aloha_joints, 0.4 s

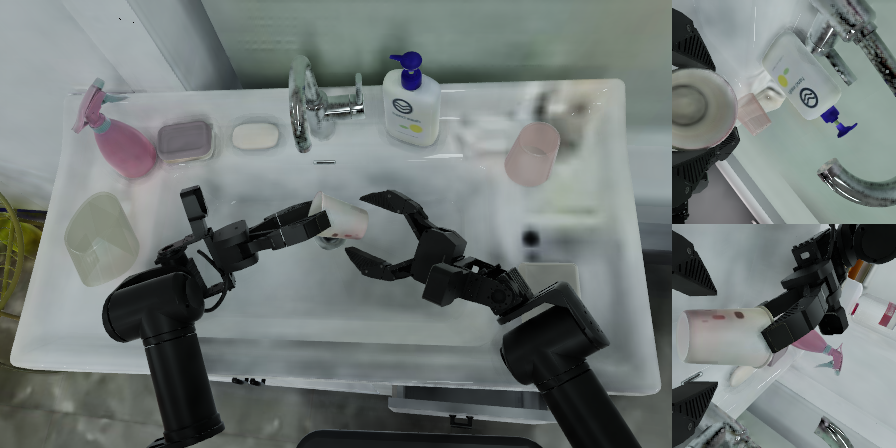R joints -5 -13 25 -95 17 -10 39, 462 101 39, 43 88 -20, 82 -30 49, 81. L joints -10 10 20 -97 15 65 -76, 473 153 58, 40 -91 -6, -56 -30 77, 72. Camera 153 5 866, 35 14 -93, 5 -99 -14
[-0.172, 0.169, 0.344, -1.698, 0.269, 1.140, -1.329, 0.67, -0.085, -0.225, 0.439, -1.650, 0.292, -0.180, 0.681, 0.75]

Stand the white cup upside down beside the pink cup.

[-0.172, 0.169, 0.344, -1.698, 0.269, 1.140, -1.329, 0.66, -0.138, -0.157, 0.482, -1.575, 0.320, -0.161, 0.648, 0.76]
